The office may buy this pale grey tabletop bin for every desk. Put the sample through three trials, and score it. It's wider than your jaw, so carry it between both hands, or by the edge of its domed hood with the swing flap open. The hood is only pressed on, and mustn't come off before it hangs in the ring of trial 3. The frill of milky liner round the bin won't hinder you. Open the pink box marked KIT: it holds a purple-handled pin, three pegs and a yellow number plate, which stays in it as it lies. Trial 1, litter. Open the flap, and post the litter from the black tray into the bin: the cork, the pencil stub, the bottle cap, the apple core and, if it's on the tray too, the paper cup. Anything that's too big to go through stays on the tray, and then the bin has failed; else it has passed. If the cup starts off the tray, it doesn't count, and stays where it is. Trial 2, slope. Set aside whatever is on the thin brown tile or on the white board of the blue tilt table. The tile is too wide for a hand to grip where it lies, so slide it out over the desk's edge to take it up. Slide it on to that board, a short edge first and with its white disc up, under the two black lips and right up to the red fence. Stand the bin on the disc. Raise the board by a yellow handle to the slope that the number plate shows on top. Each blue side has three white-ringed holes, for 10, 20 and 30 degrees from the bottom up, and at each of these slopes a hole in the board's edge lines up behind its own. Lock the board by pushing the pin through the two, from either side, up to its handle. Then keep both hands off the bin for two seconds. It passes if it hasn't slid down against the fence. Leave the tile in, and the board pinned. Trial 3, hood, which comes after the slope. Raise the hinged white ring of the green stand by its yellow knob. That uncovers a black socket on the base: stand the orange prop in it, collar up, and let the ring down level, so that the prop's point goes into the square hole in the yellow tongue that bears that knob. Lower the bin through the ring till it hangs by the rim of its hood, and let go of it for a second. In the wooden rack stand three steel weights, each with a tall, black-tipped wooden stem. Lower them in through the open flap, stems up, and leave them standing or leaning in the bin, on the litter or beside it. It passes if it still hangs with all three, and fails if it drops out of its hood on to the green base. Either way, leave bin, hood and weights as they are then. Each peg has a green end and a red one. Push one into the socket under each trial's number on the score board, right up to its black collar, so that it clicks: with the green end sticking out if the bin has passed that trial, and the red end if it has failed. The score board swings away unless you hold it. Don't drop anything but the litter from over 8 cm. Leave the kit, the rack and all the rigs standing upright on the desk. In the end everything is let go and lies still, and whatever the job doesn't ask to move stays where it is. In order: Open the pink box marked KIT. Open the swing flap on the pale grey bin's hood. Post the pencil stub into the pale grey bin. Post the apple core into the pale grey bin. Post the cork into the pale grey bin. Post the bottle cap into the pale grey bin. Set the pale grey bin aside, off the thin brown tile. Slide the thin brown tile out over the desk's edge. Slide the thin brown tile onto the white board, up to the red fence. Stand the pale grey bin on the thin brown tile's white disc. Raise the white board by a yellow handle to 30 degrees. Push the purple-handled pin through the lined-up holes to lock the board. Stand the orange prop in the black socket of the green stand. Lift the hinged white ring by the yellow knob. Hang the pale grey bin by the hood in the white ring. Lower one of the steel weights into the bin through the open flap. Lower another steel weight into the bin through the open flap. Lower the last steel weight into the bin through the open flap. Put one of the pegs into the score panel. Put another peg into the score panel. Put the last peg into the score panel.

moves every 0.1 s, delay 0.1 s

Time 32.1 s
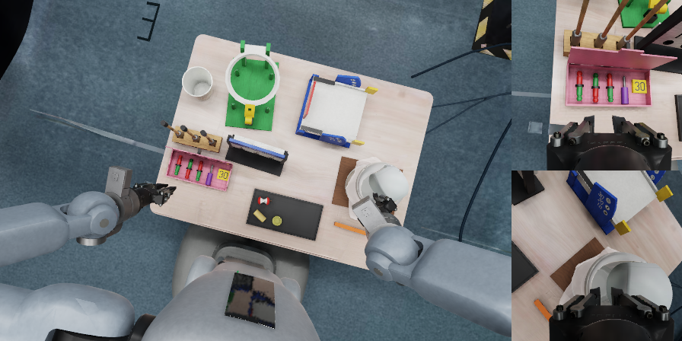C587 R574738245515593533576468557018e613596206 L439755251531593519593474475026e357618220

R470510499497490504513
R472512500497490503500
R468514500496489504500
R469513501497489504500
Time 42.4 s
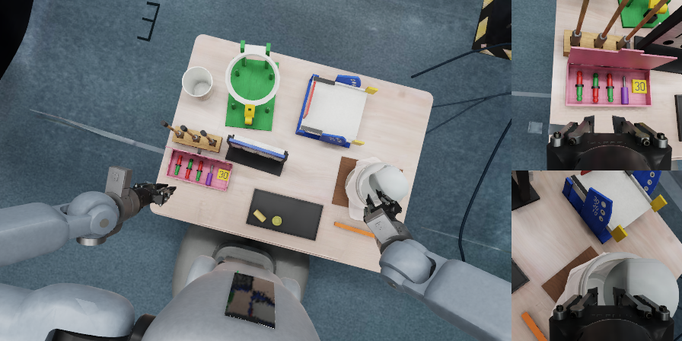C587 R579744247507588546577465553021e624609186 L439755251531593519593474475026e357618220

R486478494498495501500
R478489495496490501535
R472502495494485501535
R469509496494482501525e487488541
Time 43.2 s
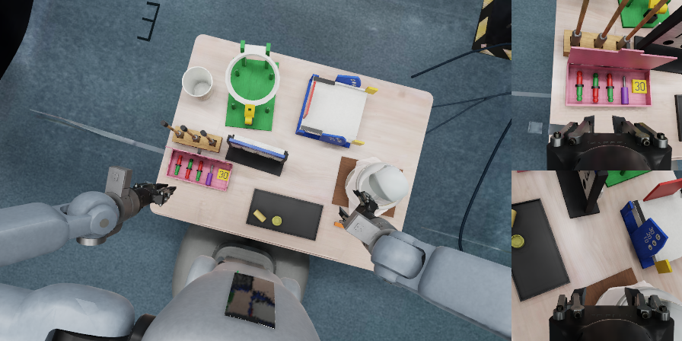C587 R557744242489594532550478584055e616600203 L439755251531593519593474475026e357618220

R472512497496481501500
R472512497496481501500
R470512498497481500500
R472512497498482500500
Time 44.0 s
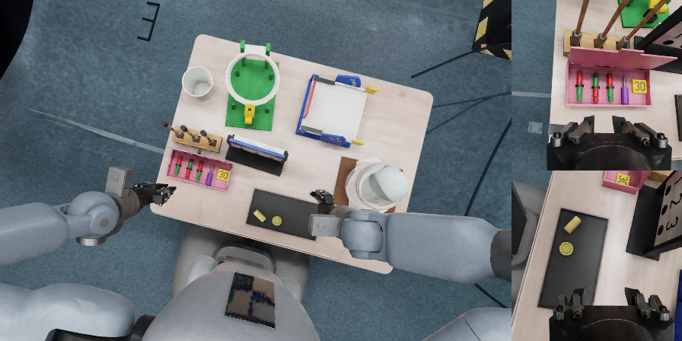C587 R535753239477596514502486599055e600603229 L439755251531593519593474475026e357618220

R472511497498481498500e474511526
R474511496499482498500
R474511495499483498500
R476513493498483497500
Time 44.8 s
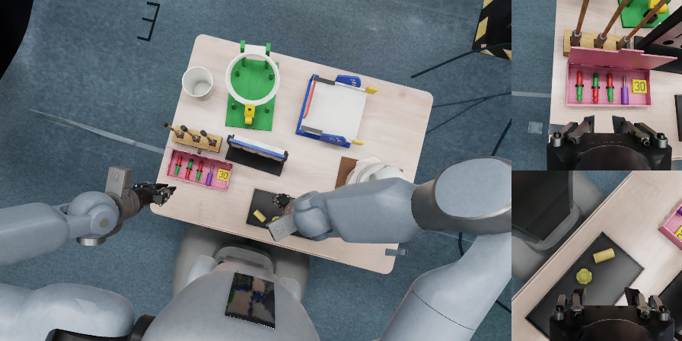C587 R512764232482598495449495586055e578615248 L439755251531593519593474475026e357618220

R488508499500491499500e497517504
R489509497499490498500e502521502
R487509497498492499500
R489507499499493499500
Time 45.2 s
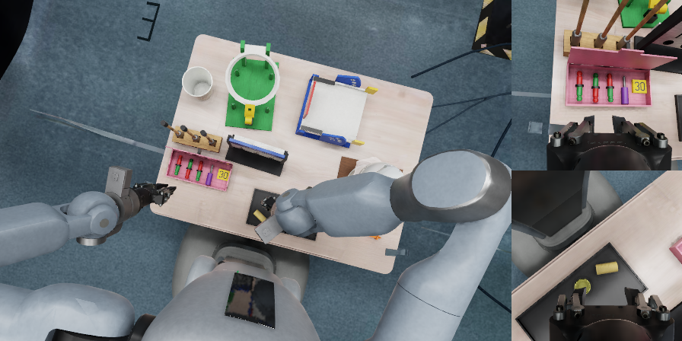C587 R508766231485598491439497579055e574620250 L439755251531593519593474475026e357618220

R494504501500496500500e506514499
R495503500500496500500e513517496
R497505499499497500500
R494505500499496500500
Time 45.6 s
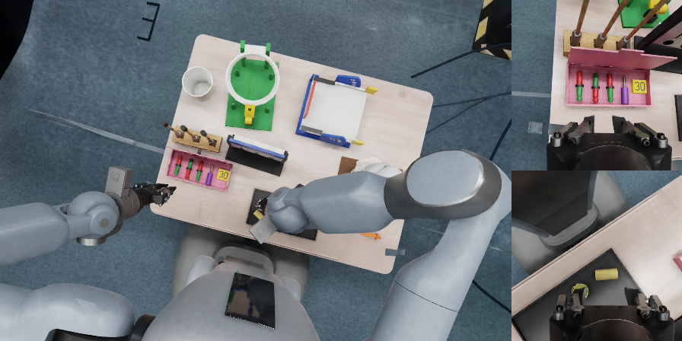C587 R505769230486598489433499574055e574626251 L439755251531593519593474475026e357618220

R495505500500496499500
R495505499500496499500e506517498
R496505499500496500500e511519495
R498503500
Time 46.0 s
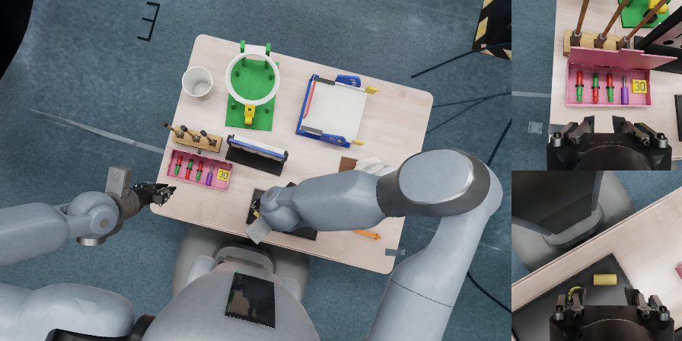C587 R503771229488598487428500570055e573629251 L439755251531593519593474475026e357618220

hold
hold
hold
R499506500
R497511498
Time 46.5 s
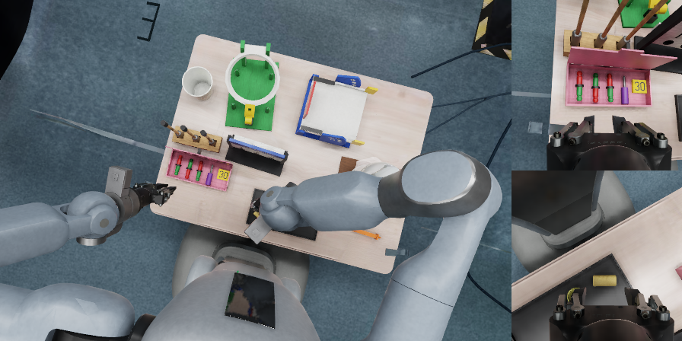C587 R503771229488598488428500570055e574632250 L439755251531593519593474475026e357618220

R496515496500499500500
R498515497e502521497
R500511498e506518496
R499509499
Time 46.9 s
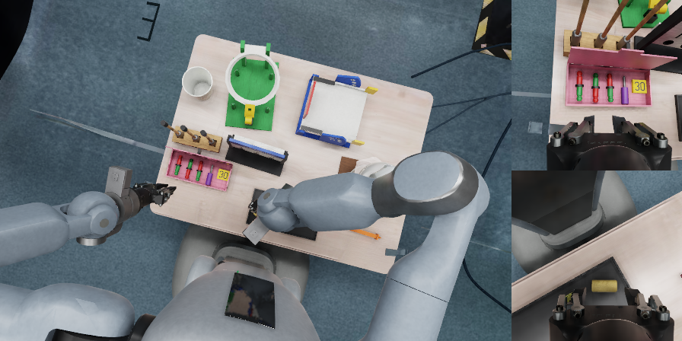C587 R502776228488598487427500569055e573638250 L439755251531593519593474475026e357618220

R498508500
R499508500
R500505500
R501506500e503510497
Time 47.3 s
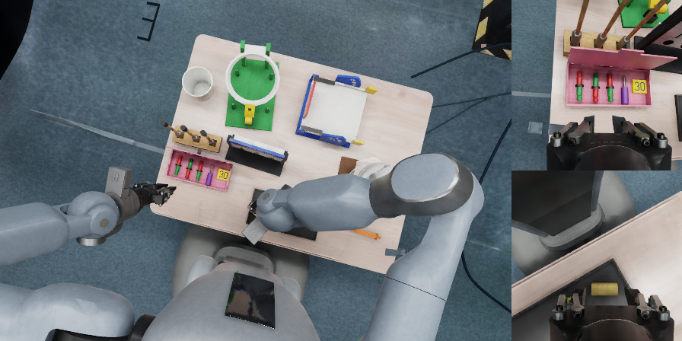C587 R501779227487598487428500569055e574641250 L439755251531593519593474475026e357618220

R500507500e503512497
R500508499
R500506500
R500503500500500499460
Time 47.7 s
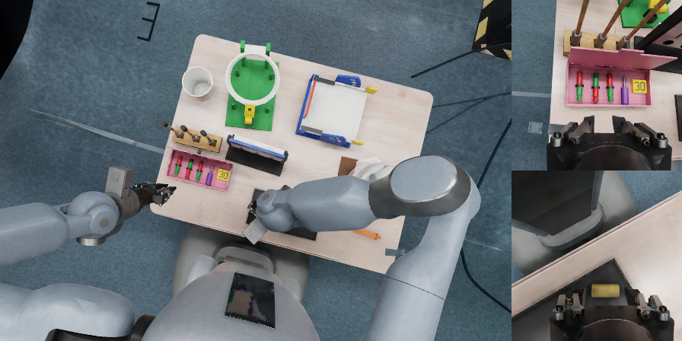C587 R501781227487598487428500569055e574644249 L439755251531593519593474475026e357618220

R500501500500499499460
R501501501500500500460
R501501501500500500462
R501501501500500500462
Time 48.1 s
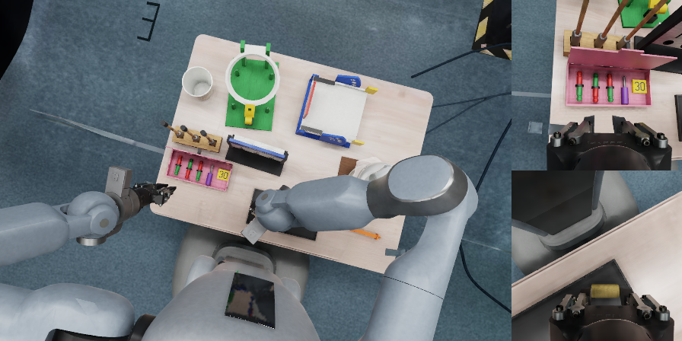C587 R501782227488598487427500569039e574644249 L439755251531593519593474475026e357618220

R501501501500500500462
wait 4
R501492501
R501483501
R511473502
R521468504
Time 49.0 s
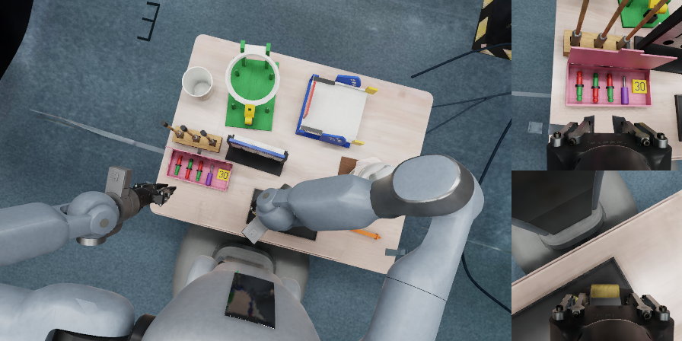C587 R502778228488598487427500569039e576640248 L439755251531593519593474475026e357618220

R534465507501502499490
R541464508501503499490e540463478
R545465508501503499490e542462472
R544465509501504499490
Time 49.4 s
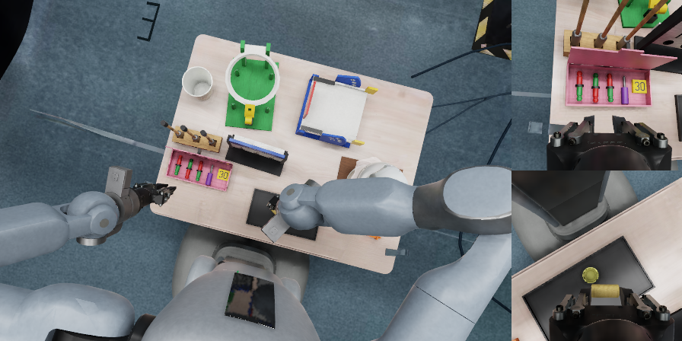C587 R518762233489599489430500571039e591624241 L439755251531593519593474475026e357618220

R544465508501504498490
R545465509502504498490
R540473508502503498490
R535480506502503498490
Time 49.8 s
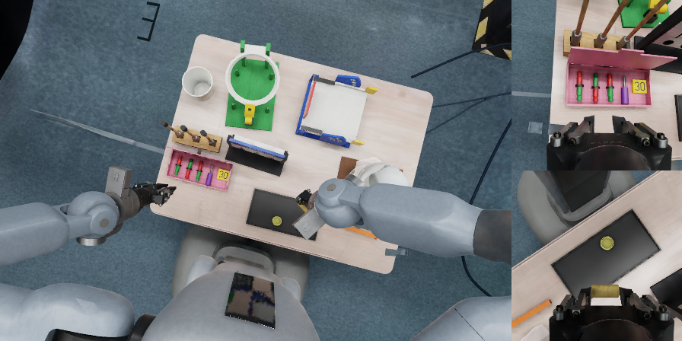C587 R536749237491599492434500575039e603610228 L439755251531593519593474475026e357618220

R532483504501503498490
R520488502
R521491504501501499490
R529491504501502498490
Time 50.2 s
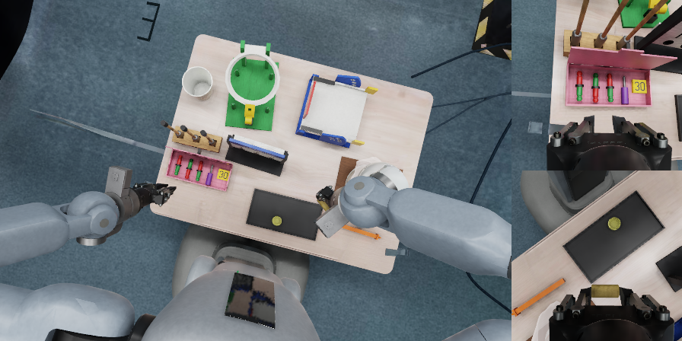C587 R546745239492599494436500577039e609603218 L439755251531593519593474475026e357618220

R536489506502503497490
R523493505502502498490e511496480
R523494505501502498490e511498480
R529493505501502498490
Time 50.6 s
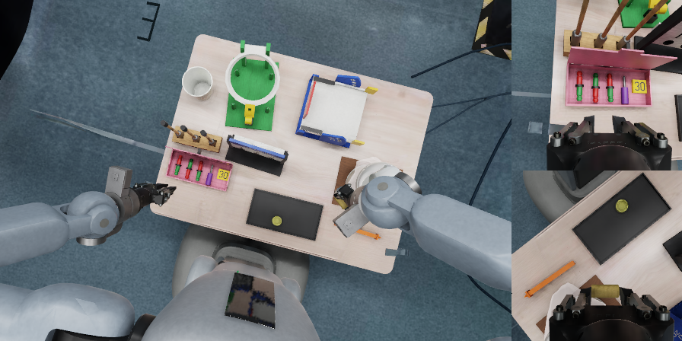C587 R557741241495600495438501579039e613600209 L439755251531593519593474475026e357618220

R536491509503503497490
R523494505502503498490
R521496505501502499490
R525497505501502498490
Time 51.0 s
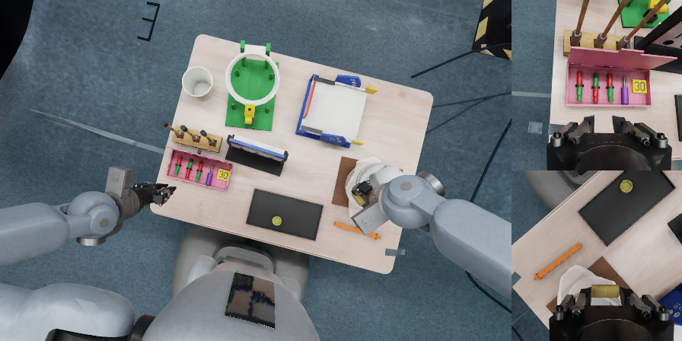C587 R567739243497600498441500581039e616599203 L439755251531593519593474475026e357618220

R528497506502503497490
R514498503
R508504502
R507509502
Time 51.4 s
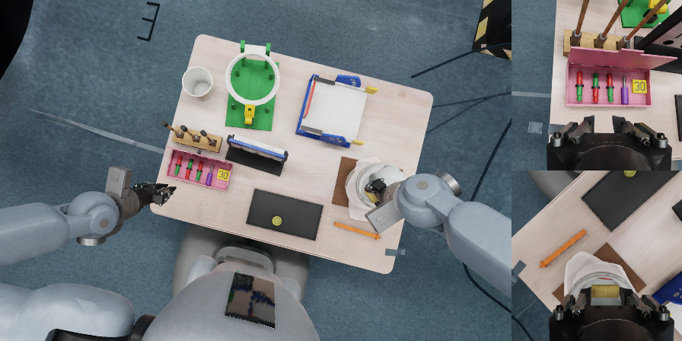C587 R575739245500600500443500582039e618598199 L439755251531593519593474475026e357618220

R508511502
R505508501
R503507501
R501507500
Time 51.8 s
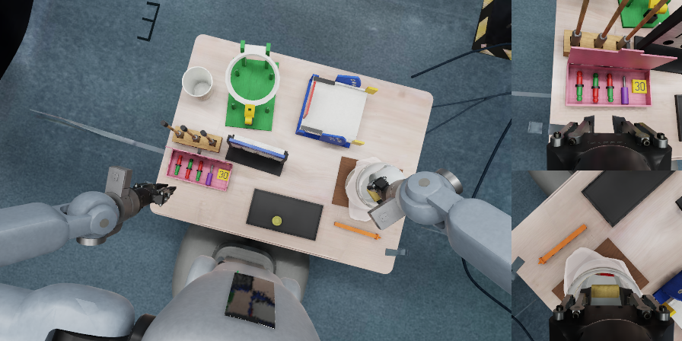C587 R578742246500600500443500582039e618600200 L439755251531593519593474475026e357618220

R501507500
R501507501
R502507501
R501506501
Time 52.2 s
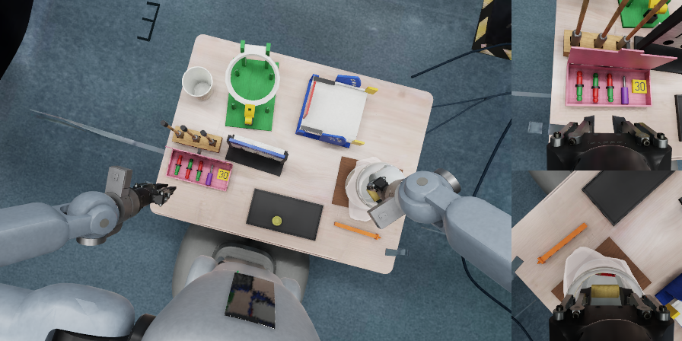C587 R578745246500600500443500582039e617601202 L439755251531593519593474475026e357618220

R500503501500500500514
R499501501500500500510
R499499501500500500508
hold
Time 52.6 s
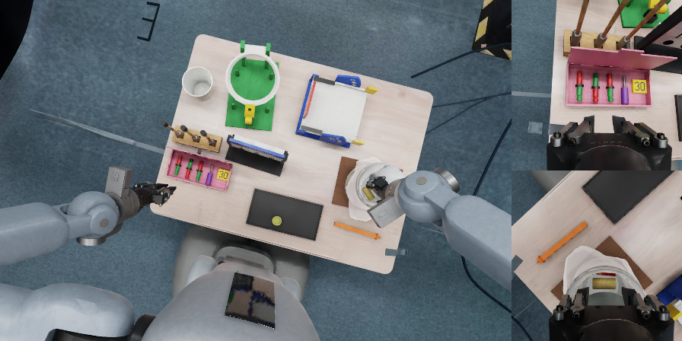C587 R579746246500600499443500582048e617602202 L439755251531593519593474475026e357618220

hold
hold
hold
hold
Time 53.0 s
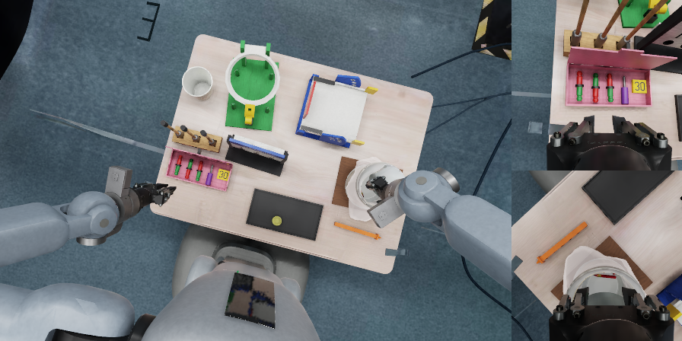C587 R579746246500600499443500582048e617602202 L439755251531593519593474475026e357618220

hold
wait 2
R498492499
R496484498
R488480495
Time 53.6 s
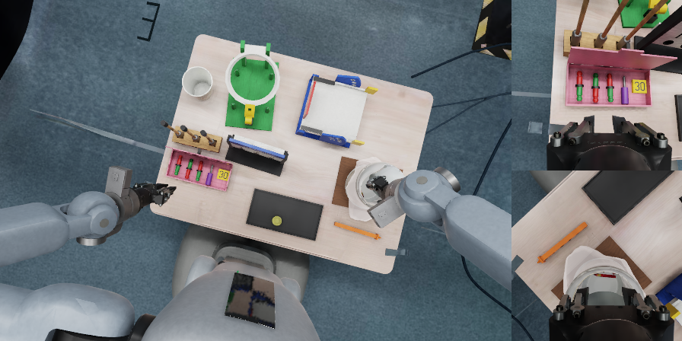C587 R578744247500600499443501582048e617601202 L439755251531593519593474475026e357618220

R482481491
R473494488499500501500
R468507488
R467513487498499502500
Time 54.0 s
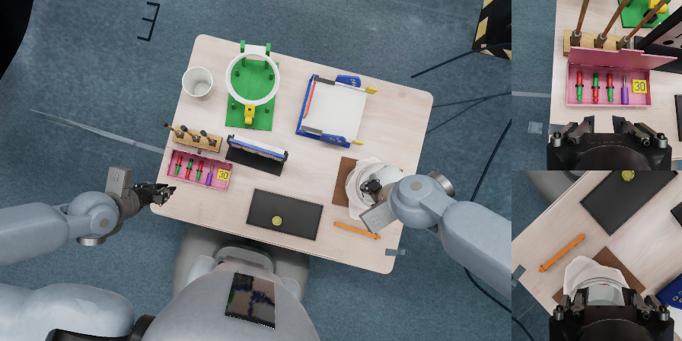C587 R569739243500600499444501583048e616599202 L439755251531593519593474475026e357618220

R467513486498499502500
R468514488498499502500
R466515486498499502500
R479510491
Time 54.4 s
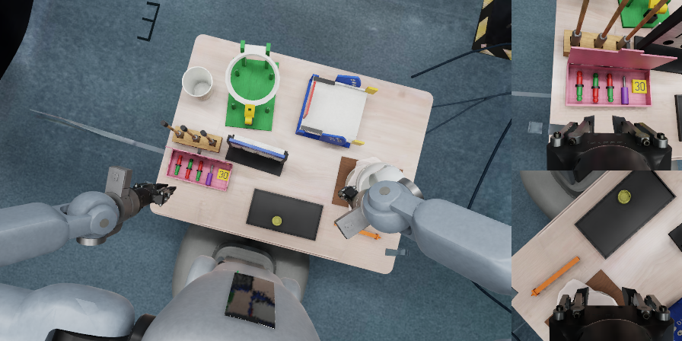C587 R558744239498600497443501582048e613603211 L439755251531593519593474475026e357618220

R478510490498499502500
R472513491
R467516488498500502500e492524522
R479510491e496516512
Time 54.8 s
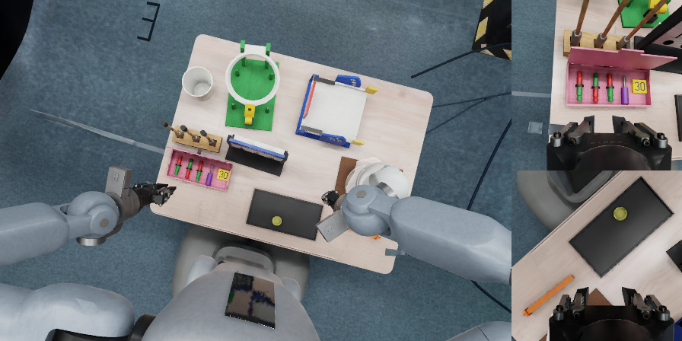C587 R546749235496600495443502582048e610609219 L439755251531593519593474475026e357618220

R479511491499500503500
R473514493499500503500
R467517488498499503500
R480510494
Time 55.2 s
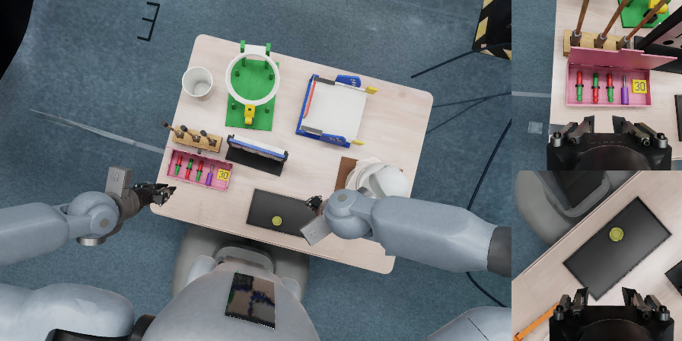C587 R536754232492599493442501582048e607617226 L439755251531593519593474475026e357618220

R481512494499500502500
R475517494499501503500
R471521491498500503500
R483514495e486513514
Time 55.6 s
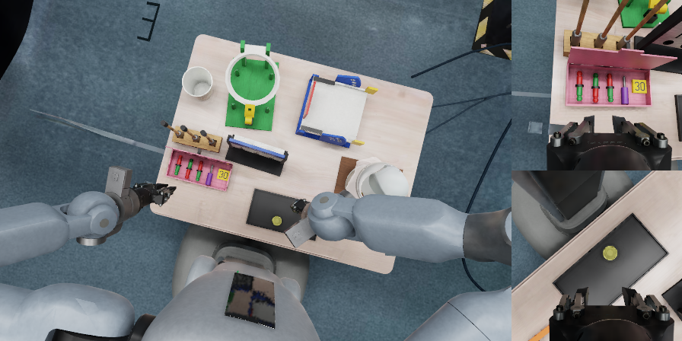C587 R528759229489599492442501582048e603623231 L439755251531593519593474475026e357618220

R487513497499500502500e488509512
R489514497
R488514494
R490512495499500501500
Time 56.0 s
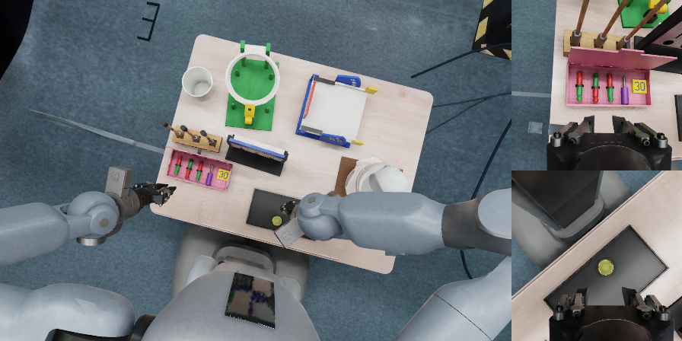C587 R521765227487599490442501582048e598629236 L439755251531593519593474475026e357618220

R491509498
R495508499e490502508
R496507499e489499509
R499508499
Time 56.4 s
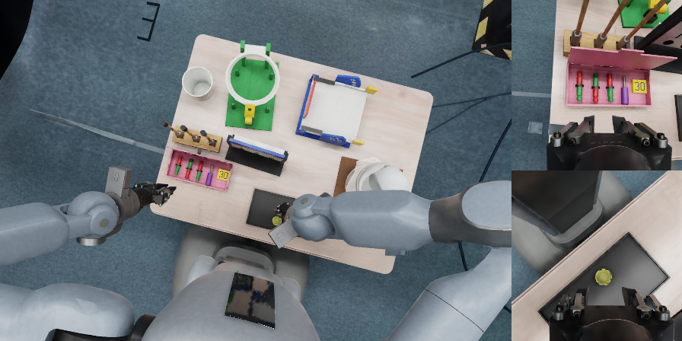C587 R518768226486598490442500582048e595632238 L439755251531593519593474475026e357618220

R499508499
R498508498
R499507499e490499507
R500504499e491496506
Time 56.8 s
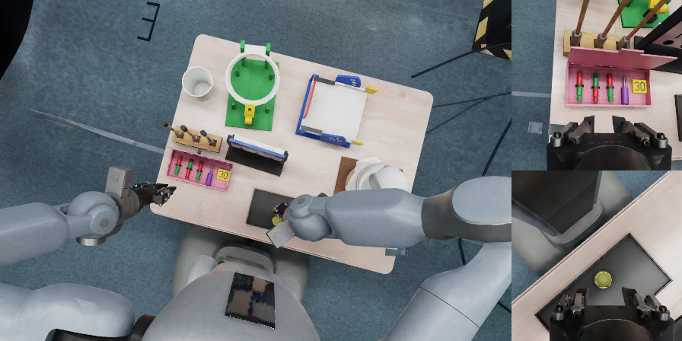C587 R517771226486598489442500582048e592633240 L439755251531593519593474475026e357618220

R502502500
R502501500
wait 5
R499506499
R497512498
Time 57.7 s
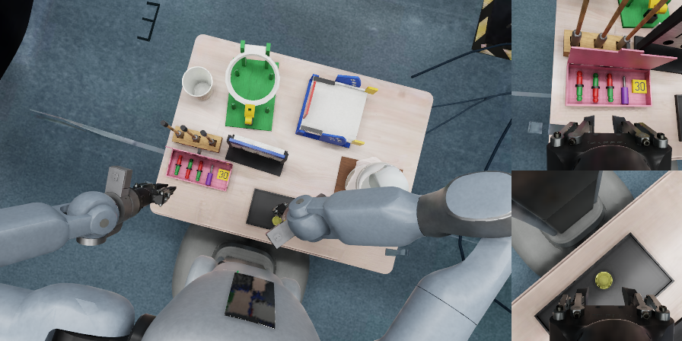C587 R517771226486599490442500582048e590633242 L439755251531593519593474475026e357618220

R496516496
R497515496
R499510498e490503506
R499508499e489500507
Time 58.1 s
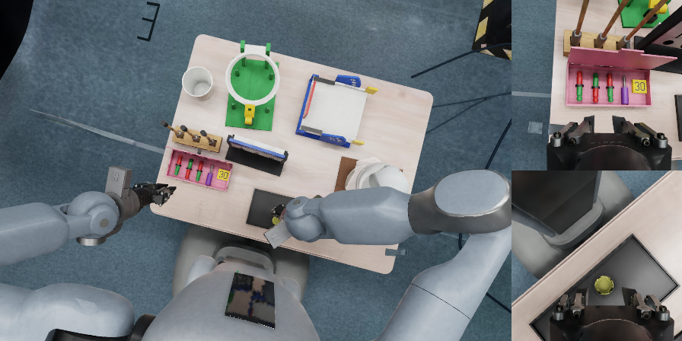C587 R516777224486598489443501582048e588637243 L439755251531593519593474475026e357618220

R499508500
R499509499
R499506498
R499505499
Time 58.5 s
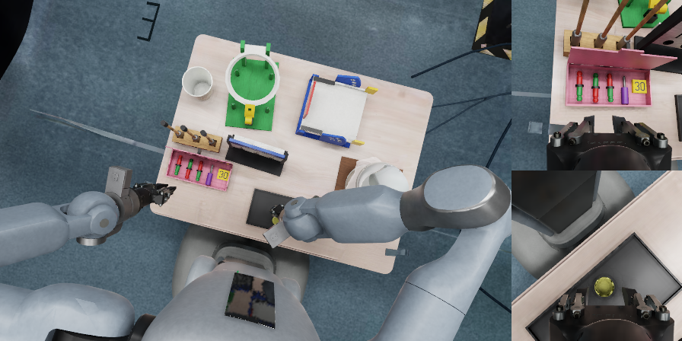C587 R515779224486599490442501582048e585638244 L439755251531593519593474475026e357618220

R499506499
R498507498e492502505
R499506498e491500505
R500503499500500500460
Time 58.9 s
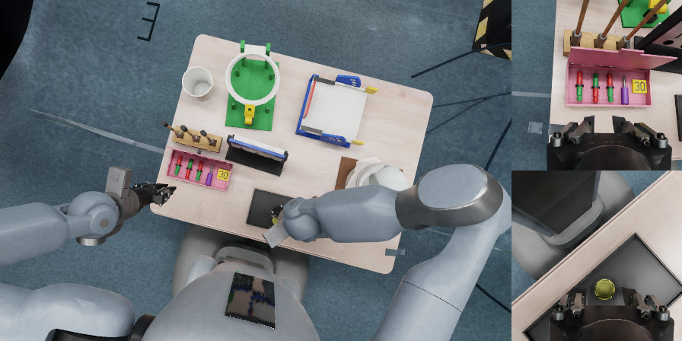C587 R515781224486598490442500582048e584639245 L439755251531593519593474475026e357618220

R501501501500500500460
R500500500500500500463
R500500500500500500473
R500500500500500500473
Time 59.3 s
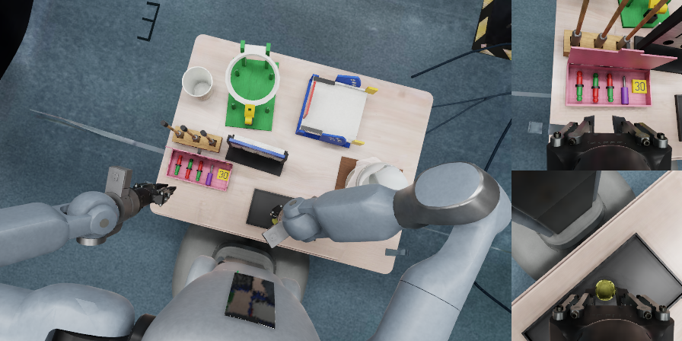C587 R515782224486598490442500582027e583639245 L439755251531593519593474475026e357618220

R500500500500500500473
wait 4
R500492500
R500483500
R510473503
R518468507
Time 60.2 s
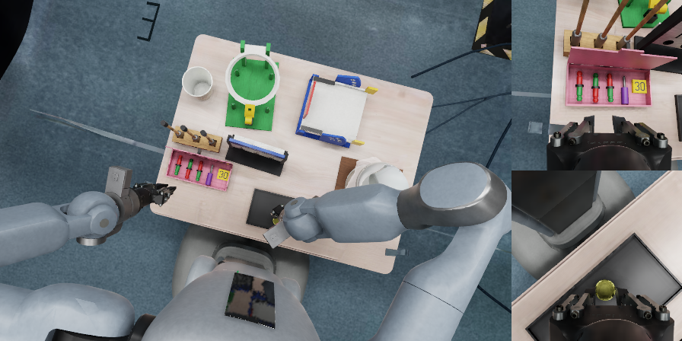C587 R516778224486598490442500582027e585635245 L439755251531593519593474475026e357618220

R532465513
R539465514501500499490
R543464516
R540462515501500498490
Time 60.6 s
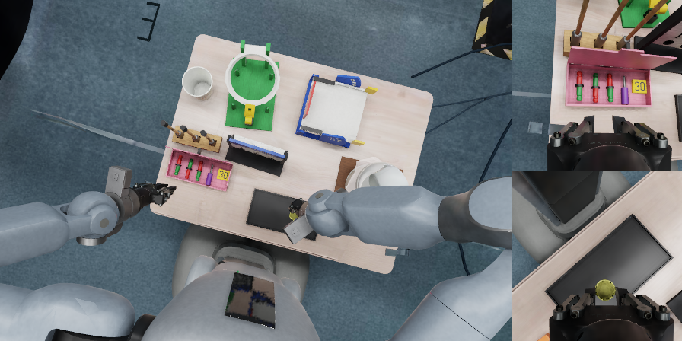C587 R531762230486599490443500582027e595616236 L439755251531593519593474475026e357618220

R544465516502500497490
R546468515502500497490
R542476511502500497490
R535481511502500497490e514480472
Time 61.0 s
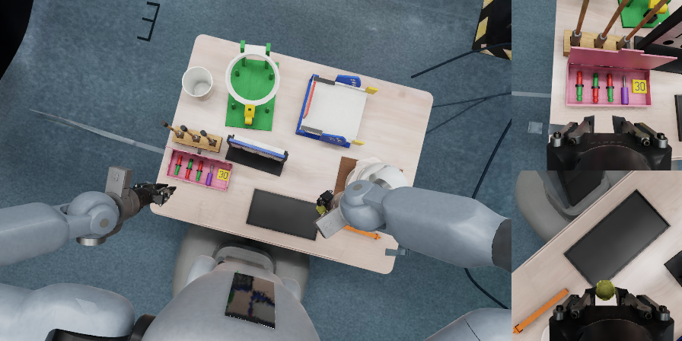C587 R547751236490599493443500582027e602601226 L439755251531593519593474475026e357618220

R531483507502500497490e513484474
R520489506
R521490505501500498490
R527488506501500498490
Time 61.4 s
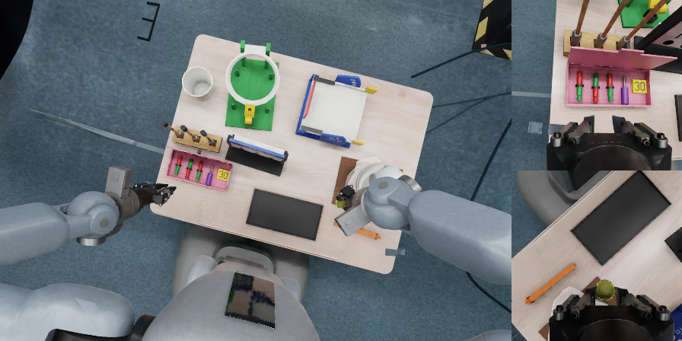C587 R558745239493600495443500582027e606594217 L439755251531593519593474475026e357618220

R533485511503500497490
R522490508502500497490
R521492507502501497490
R524492506502500497490
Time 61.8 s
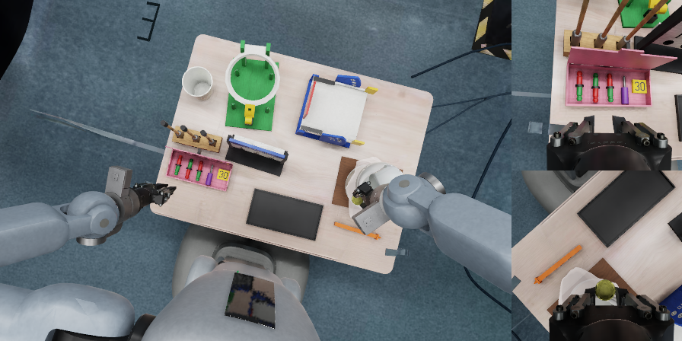C587 R568740243497600498443500582027e608590210 L439755251531593519593474475026e357618220

R525491508502500497490
R514494505
R510503504e505505497
R509509503e505509501
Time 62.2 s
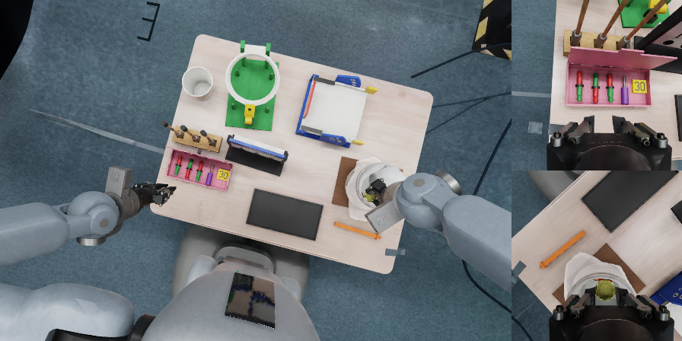C587 R575738245500600500443500582027e608588207 L439755251531593519593474475026e357618220

R507511503
R504506503
R502506502
R501506502
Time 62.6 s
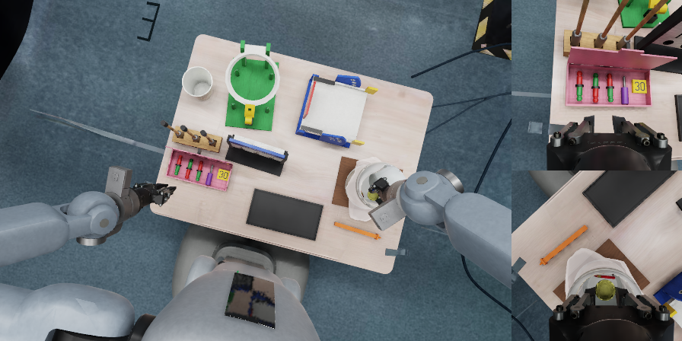C587 R578742246500600500443500582027e610591208 L439755251531593519593474475026e357618220

R501507501
R501507502
R501507502
R501506503
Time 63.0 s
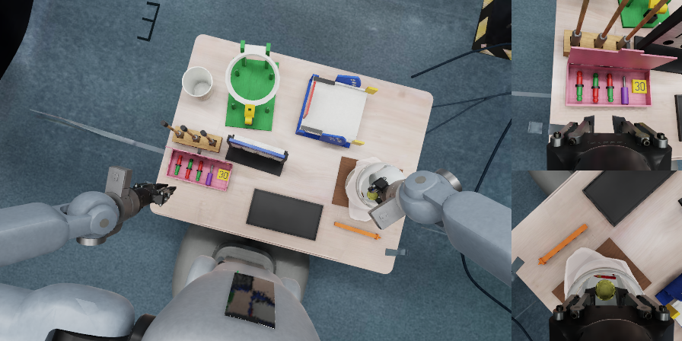C587 R578744246499600499443500582027e610592209 L439755251531593519593474475026e357618220

R501503503501500499514
R500501502501500499511
R499500501500500500509
hold
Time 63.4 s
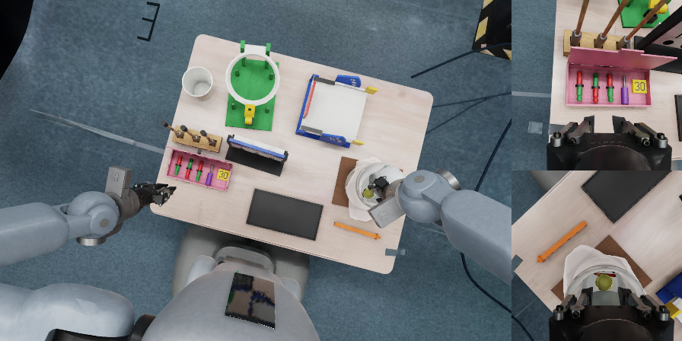C587 R579745247500600500444500583036e610593210 L439755251531593519593474475026e357618220

hold
hold
hold
hold
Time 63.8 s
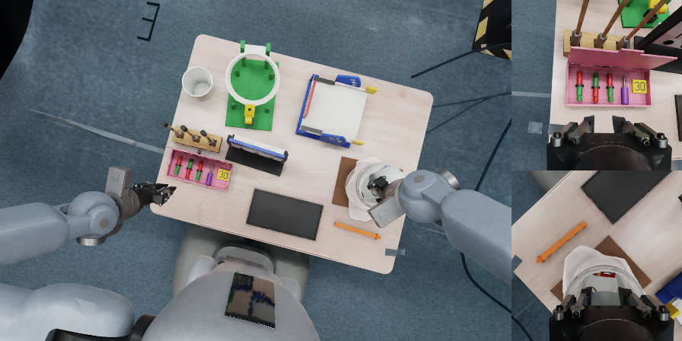C587 R579745247500600500443500582037e610593210 L439755251531593519593474475026e357618220

hold
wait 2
R498491498
R496483497
R494478496500501500500
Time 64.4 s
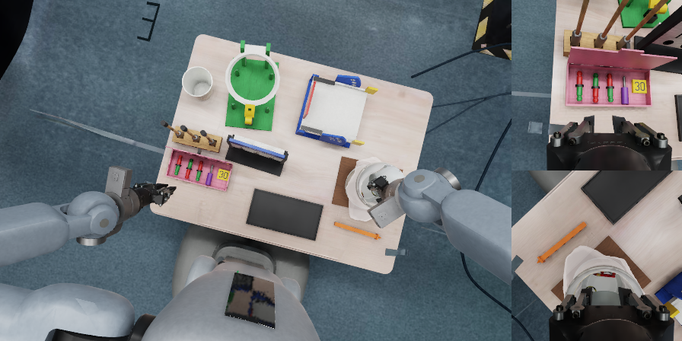C587 R578742247500600500443500582037e610591208 L439755251531593519593474475026e357618220

R494477494500503500500
R495480497501511501487
R497484500502517501487
R499486501501519501490
